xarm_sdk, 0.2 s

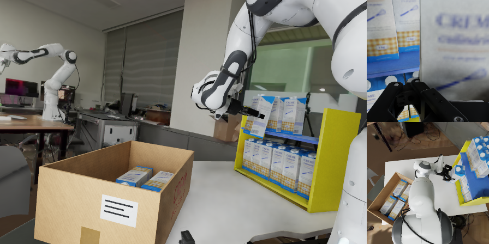R 615 -230 366, -17 -96 -21, -98 18 0, 68. Camera -176 382 359, 96 -29 -7, -28 -95 12
arm.set_servo_cartesian([614.8, -229.5, 366.1, -178.6, -78.0, -101.4])
arm.set_gripper_position(662)

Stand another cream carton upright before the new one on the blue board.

arm.set_servo_cartesian([623.9, -268.5, 396.1, -185.9, -83.1, -86.6])
arm.set_gripper_position(295)
